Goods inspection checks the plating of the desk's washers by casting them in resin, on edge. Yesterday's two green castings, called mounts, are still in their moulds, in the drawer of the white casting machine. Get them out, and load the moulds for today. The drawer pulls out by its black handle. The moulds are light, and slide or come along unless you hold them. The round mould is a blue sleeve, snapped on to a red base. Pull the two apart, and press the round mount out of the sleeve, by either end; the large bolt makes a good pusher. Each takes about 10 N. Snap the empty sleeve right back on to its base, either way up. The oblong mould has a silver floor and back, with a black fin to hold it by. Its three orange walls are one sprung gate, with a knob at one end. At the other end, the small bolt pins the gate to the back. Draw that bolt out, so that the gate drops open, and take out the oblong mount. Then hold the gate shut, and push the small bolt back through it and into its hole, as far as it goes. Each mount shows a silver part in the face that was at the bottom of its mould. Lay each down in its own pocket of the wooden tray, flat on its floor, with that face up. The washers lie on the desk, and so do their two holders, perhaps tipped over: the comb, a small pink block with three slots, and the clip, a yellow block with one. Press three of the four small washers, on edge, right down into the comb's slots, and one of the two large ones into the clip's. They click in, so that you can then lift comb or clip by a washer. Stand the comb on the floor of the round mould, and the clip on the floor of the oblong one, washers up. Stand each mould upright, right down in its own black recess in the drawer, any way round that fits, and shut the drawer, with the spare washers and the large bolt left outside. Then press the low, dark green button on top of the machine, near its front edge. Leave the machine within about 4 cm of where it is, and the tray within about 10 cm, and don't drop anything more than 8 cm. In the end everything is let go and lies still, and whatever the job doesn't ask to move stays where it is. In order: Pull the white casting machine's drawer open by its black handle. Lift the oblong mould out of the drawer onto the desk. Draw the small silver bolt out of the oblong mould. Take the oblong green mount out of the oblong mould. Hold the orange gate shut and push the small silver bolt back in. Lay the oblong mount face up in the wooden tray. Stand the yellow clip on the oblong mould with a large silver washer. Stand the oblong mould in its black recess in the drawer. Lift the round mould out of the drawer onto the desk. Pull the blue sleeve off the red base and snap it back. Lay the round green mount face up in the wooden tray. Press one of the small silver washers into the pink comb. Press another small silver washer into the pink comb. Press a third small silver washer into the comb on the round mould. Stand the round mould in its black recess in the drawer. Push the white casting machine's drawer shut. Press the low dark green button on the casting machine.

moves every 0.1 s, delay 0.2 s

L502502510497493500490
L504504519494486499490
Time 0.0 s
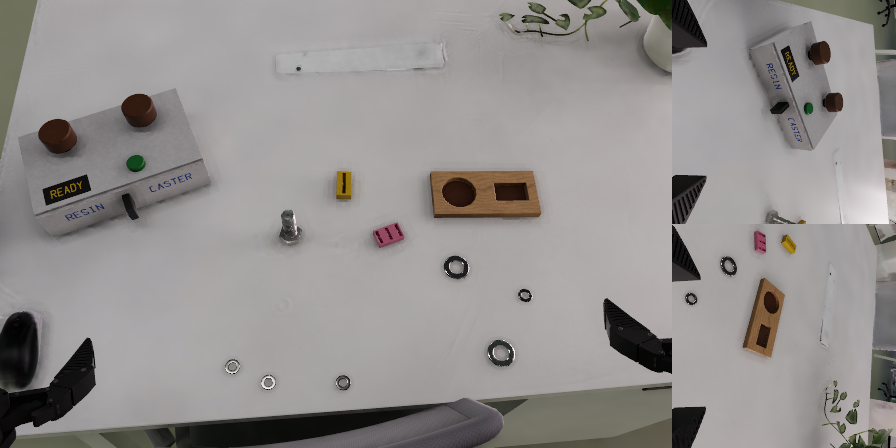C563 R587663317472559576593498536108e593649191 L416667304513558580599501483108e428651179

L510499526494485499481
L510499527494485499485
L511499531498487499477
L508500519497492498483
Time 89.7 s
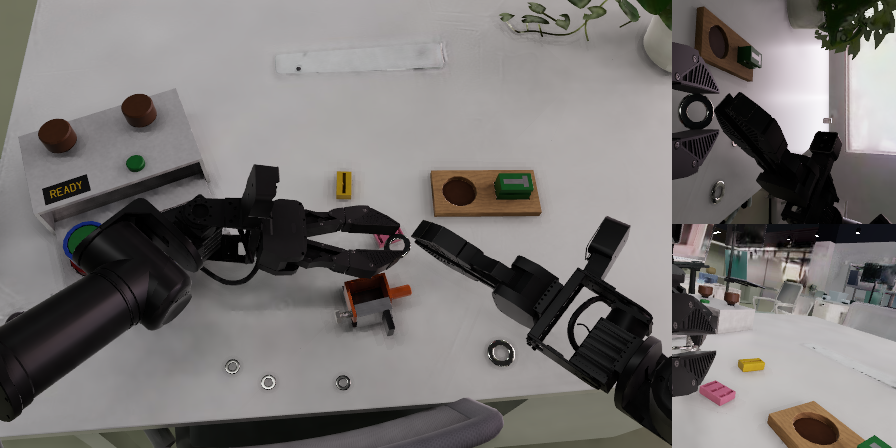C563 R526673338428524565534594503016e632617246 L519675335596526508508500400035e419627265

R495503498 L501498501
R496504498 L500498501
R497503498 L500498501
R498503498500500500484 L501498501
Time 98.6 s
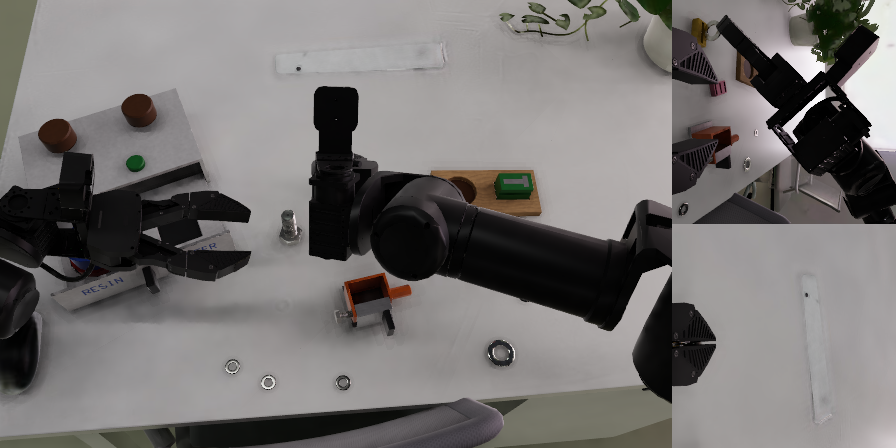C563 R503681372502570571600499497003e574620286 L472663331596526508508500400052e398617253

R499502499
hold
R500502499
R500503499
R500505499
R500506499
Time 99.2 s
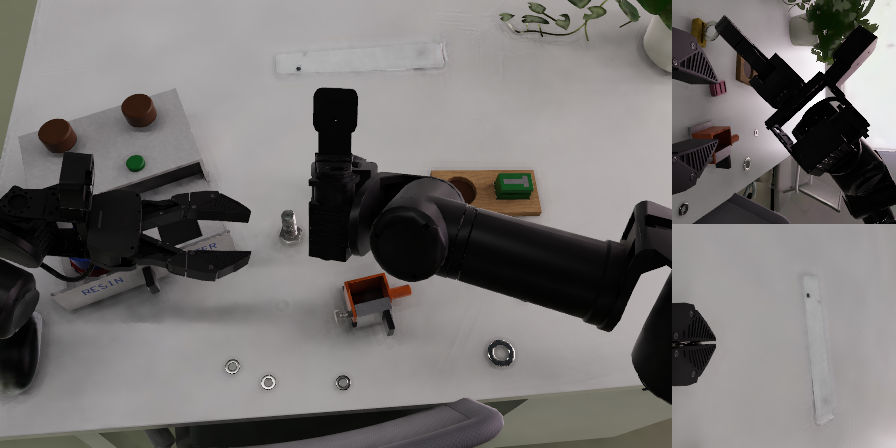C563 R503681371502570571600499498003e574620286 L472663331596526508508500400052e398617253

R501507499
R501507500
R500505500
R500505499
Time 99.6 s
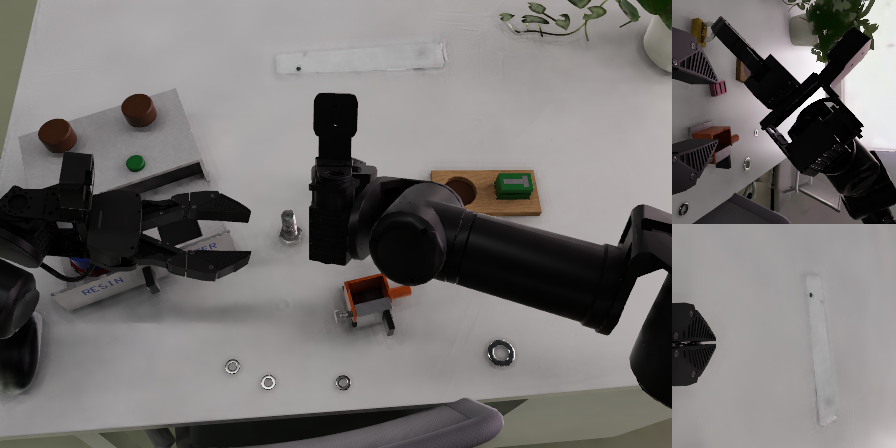C563 R502683371502570571600500498003e573621285 L472663331596526508508500400052e398617253

R500506499
R500506499
R501506498
R501506497
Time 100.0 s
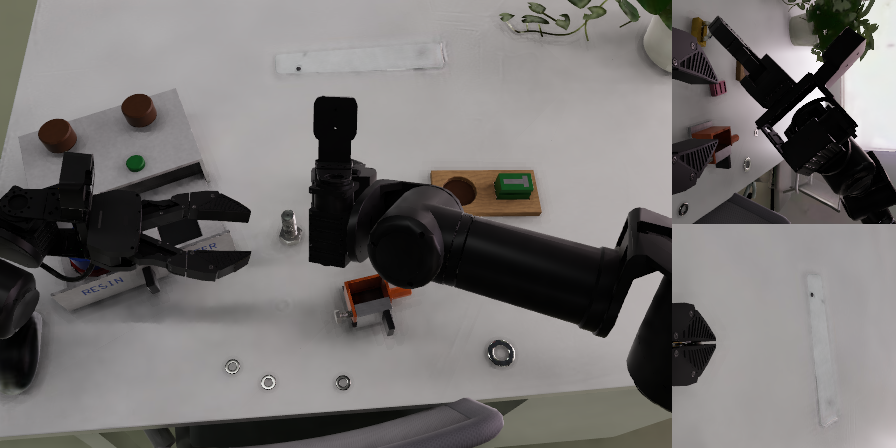C563 R502684372502570572600500497002e573621285 L472663331596526508508500400052e398617253

R501506497
R501506497
R501506497
R501506497
R501506497
R501506497
R501506497
R501506497
R501506497
R501506497
R501506497
R501503498
R501501498
R502496497498499500498
R502490496499498500498
R504488493500492500498
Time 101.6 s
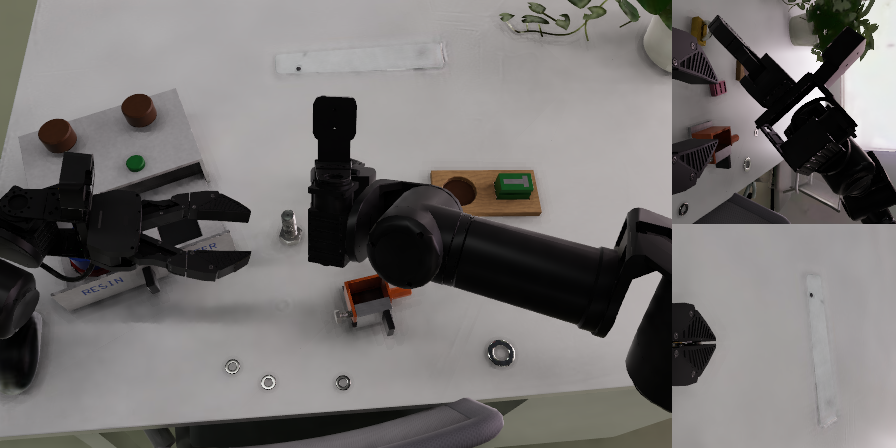C563 R502684371502570571600500498002e574621285 L472663331596526508508500400052e398617253

R504490489500486500498
R508492486500483500498
R508493484500481500498
R509492484501481500498
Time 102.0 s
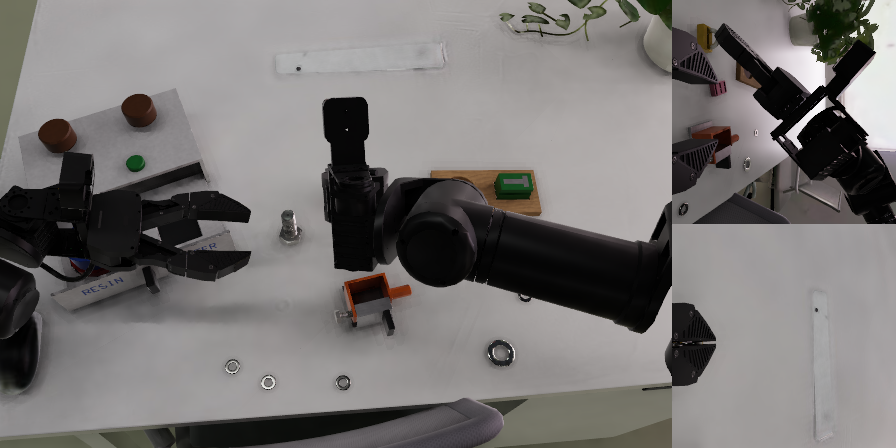C563 R503681367491571570599500513002e582619285 L472663331596526508508500400052e398617253

R510492484501482500498
R509492484500482499498
R509492484501481499498
R509491485501481500498e529488489
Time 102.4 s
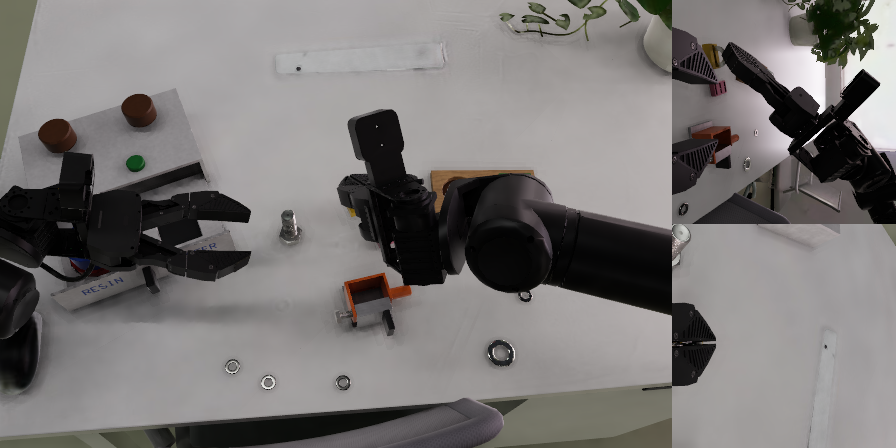C563 R505679360472571564592501540002e598614283 L472663331596526508508500400052e398617253

R510493484500482500498e526489488
R509492485500483500498
R509493484501482499498
R509492485501482499498
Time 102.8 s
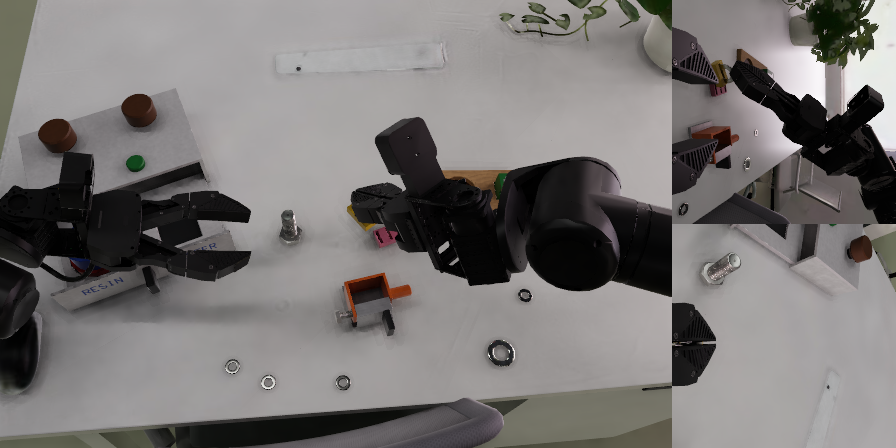C563 R508677353454571554577501564002e609608279 L472663331596526508508500400052e398617253

R509493484501482500498
R509492485501482500498
R510494484500482499498
R509493485501482500498
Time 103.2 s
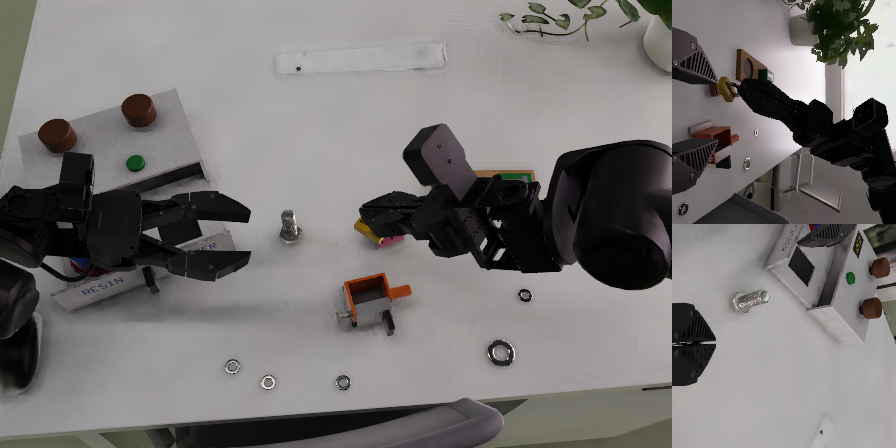C563 R510675345441571539556501583002e616603275 L472663331596526508508500400052e398617253

R509493485501482500498
R509494484500482500498
R508493486501482500498
R509493486501482499498
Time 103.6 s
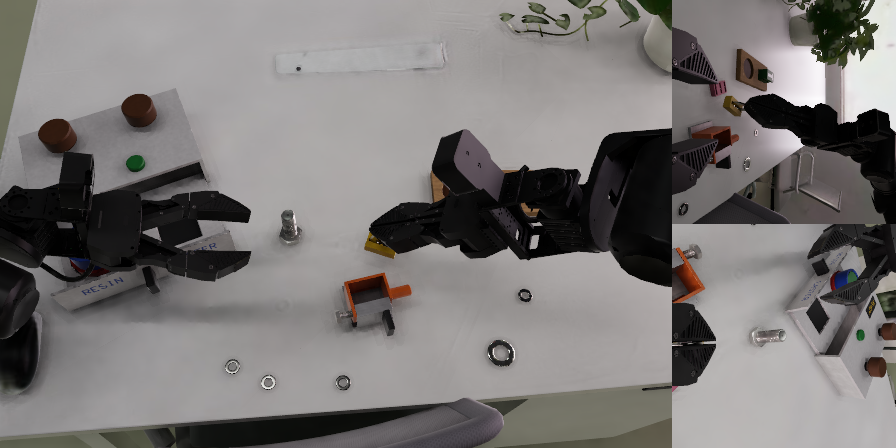C563 R513673337432571521530501595002e621599273 L472663331596526508508500400052e398617253

R509494485501482499498e504501496
R508493488501484500498e503503497
R507496490500487501498
R506497492500490500498
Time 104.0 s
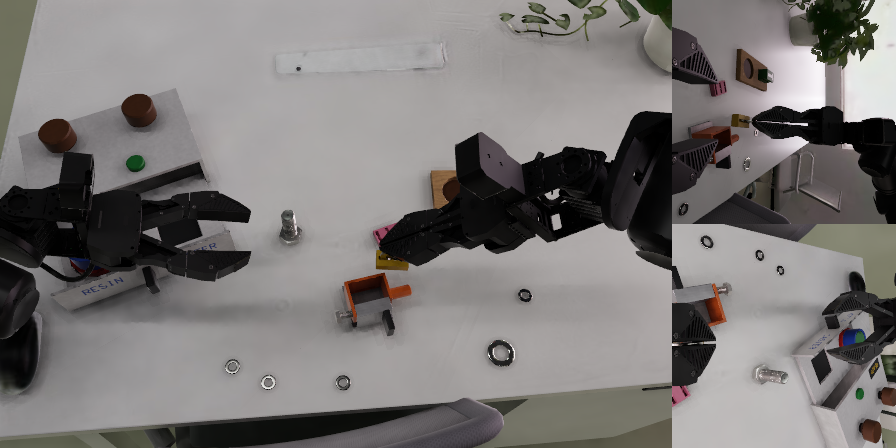C563 R516671330430571502502500600002e622598271 L472663331596526508508500400052e398617253

R504499496500495500498
R502497497500495500498
R503497496500494500498
R502496497501494500498
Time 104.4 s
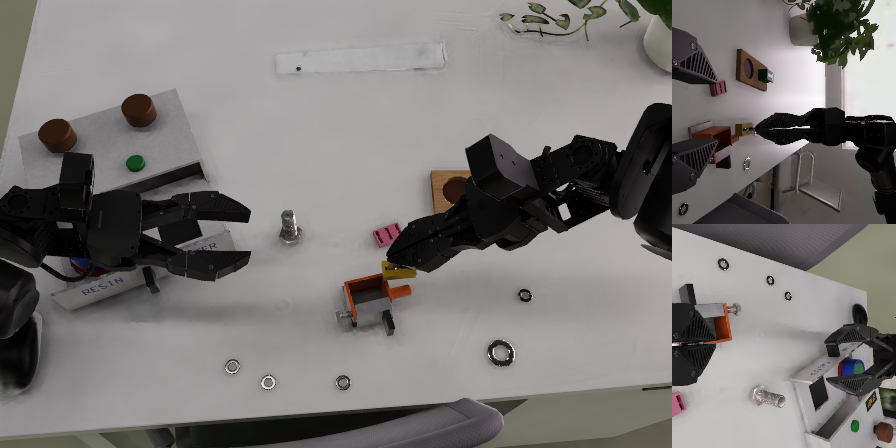C563 R518670327430571492489500599002e623598271 L472663331596526508508500400052e398617253

R502497496501494500498
R502497495500494500498
R502497496500494500498
R501498499501497500498
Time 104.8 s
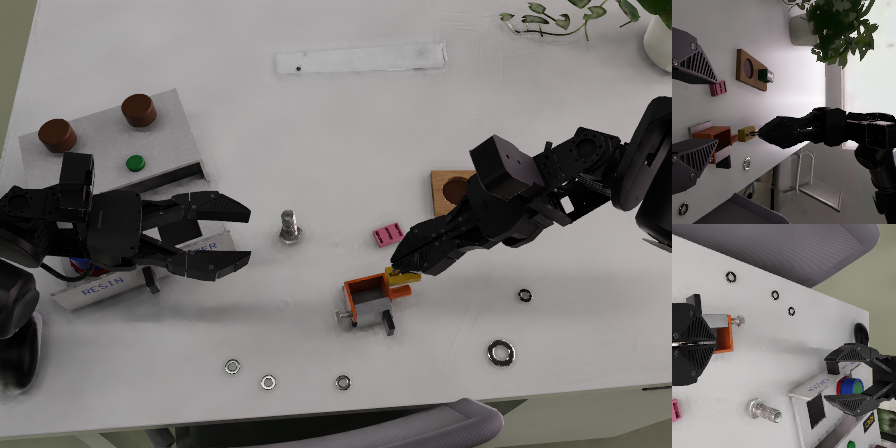C563 R519669324431571486480500598002e622598271 L472663331596526508508500400052e398617253

R500498501
hold
hold
hold
